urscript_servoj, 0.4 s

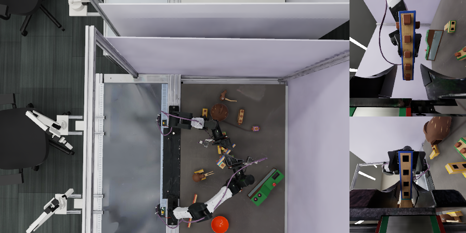R joints 33 124 98 2 -75 67, 323 100 233, -33 94 -9, 1 -10 -100, 31. L joints -7 88 26 77 62 76, 345 133 229, 34 -93 12, 2 -12 -99, 68. Camera 56 289 2009, -3 2 -100, 100 1 -3
servoj([0.5749, 2.1590, 1.7084, 0.0432, -1.3150, 1.1750]) # right
rq_move(165) # right
servoj([-0.1170, 1.5303, 0.4496, 1.3449, 1.0884, 1.3321]) # left
rq_move(61) # left

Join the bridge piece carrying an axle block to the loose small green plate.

rq_move(255) # right
servoj([-0.1220, 1.5352, 0.4558, 1.3512, 1.0884, 1.3321]) # left
